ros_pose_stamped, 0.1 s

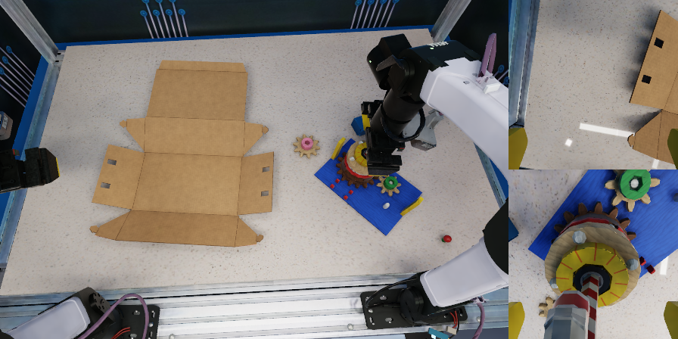R 307 -250 119, 2 1 -100, -99 10 -2, 92. L 246 416 191, 34 6 -94, 18 -98 0, 92. Camera -1 6 696, 42 -1 -91, -5 -100 -1
right_pose: {position: {x: 0.3069, y: -0.2496, z: 0.1190}, orientation: {x: -0.669, y: 0.743, z: -0.002, w: 0.010}}
right_gripper: {position: 0.0917}
left_pose: {position: {x: 0.2458, y: 0.4156, z: 0.1909}, orientation: {x: -0.981, y: -0.087, z: -0.173, w: 0.017}}
left_gripper: {position: 0.0925}

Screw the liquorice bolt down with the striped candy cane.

right_pose: {position: {x: 0.3069, y: -0.2524, z: 0.1216}, orientation: {x: -0.786, y: 0.618, z: 0.000, w: -0.003}}
right_gripper: {position: 0.0930}
left_pose: {position: {x: 0.2457, y: 0.4155, z: 0.1906}, orientation: {x: -0.981, y: -0.086, z: -0.173, w: 0.017}}
left_gripper: {position: 0.0930}
